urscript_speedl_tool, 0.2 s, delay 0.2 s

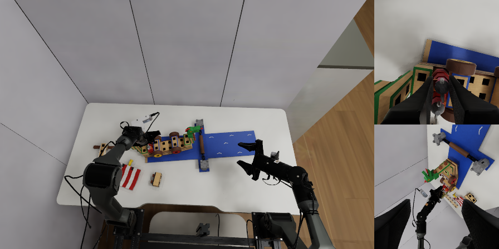R 212 804 312, -65 50 57, 2 76 -64, 74. L -200 987 451, 9 96 28, 93 -18 33, 22. Camera 1089, 0 88 48, 100 0 0

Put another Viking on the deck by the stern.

speedl(in_tool([0.000, 0.000, 0.000, 0.00, 0.00, 0.00]), a=5) # right
rq_move(65) # right
speedl(in_tool([0.010, 0.001, -0.010, -0.02, 0.04, -0.03]), a=5) # left
rq_move(232) # left
